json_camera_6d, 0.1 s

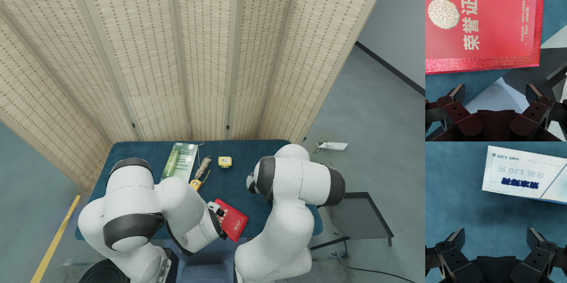R 329 296 1105, 10 64 76, 16 75 -64, 85. L 24 484 945, 32 71 63, 79 17 -59, 85. Camera 1077, 0 -65 -76
{"right": {"position": [0.329, 0.296, 1.105], "rotation": [0.982, -0.186, 0.022, 0.156, 0.748, -0.645], "gripper": 0.085}, "left": {"position": [0.024, 0.484, 0.945], "rotation": [0.525, -0.686, 0.504, 0.788, 0.168, -0.592], "gripper": 0.085}}

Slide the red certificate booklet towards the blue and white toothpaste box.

{"right": {"position": [0.329, 0.296, 1.105], "rotation": [0.982, -0.187, 0.024, 0.158, 0.747, -0.645], "gripper": 0.085}, "left": {"position": [0.025, 0.488, 0.948], "rotation": [0.530, -0.683, 0.502, 0.785, 0.172, -0.595], "gripper": 0.085}}
